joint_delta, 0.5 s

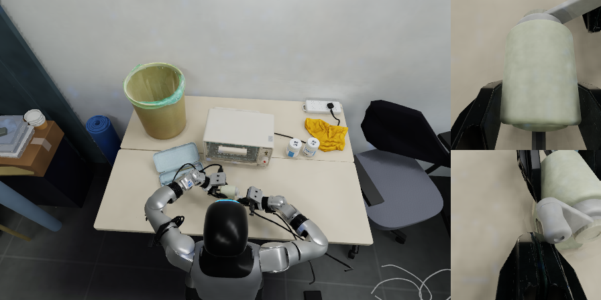R joints -36 -63 41 -12 48 7 39, 254 -46 63, 18 89 -42, 98 -20 0, 0. L joints -81 54 -80 13 -55 10 -47, 300 10 55, -3 -77 -63, -100 4 0, 47. Camera -169 14 1106, 54 1 -84, 4 -100 2

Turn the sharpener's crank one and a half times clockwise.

R325592469694501585628500 L501502496493502508508455
